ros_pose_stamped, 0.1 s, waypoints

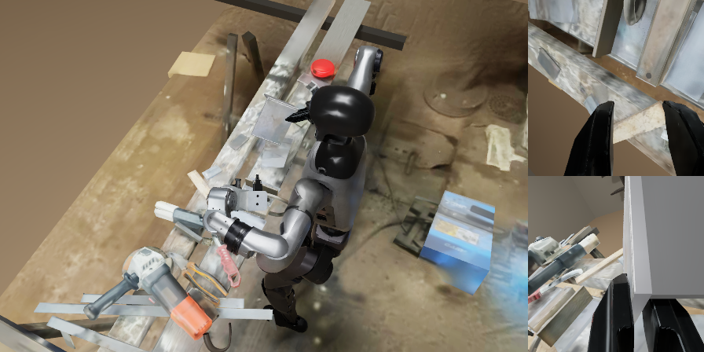R 169 -143 115, 75 66 -3, 57 -68 -46, 6. L 186 159 120, 8 -56 -82, -26 78 -56, 29. Camera -124 682 1101, 23 -51 -83, -91 -41 0
right_pose: {position: {x: 0.1692, y: -0.1434, z: 0.1149}, orientation: {x: -0.711, y: -0.085, z: -0.576, w: 0.393}}
right_gripper: {position: 0.0060}
left_pose: {position: {x: 0.1863, y: 0.1592, z: 0.1201}, orientation: {x: 0.137, y: -0.944, z: 0.299, w: 0.002}}
left_gripper: {position: 0.0292}

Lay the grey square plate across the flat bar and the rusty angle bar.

right_pose: {position: {x: 0.1697, y: -0.1396, z: 0.1349}, orientation: {x: -0.665, y: -0.218, z: -0.603, w: 0.382}}
right_gripper: {position: 0.0000}
left_pose: {position: {x: 0.1869, y: 0.1674, z: 0.1236}, orientation: {x: 0.146, y: -0.933, z: 0.330, w: 0.006}}
left_gripper: {position: 0.0304}
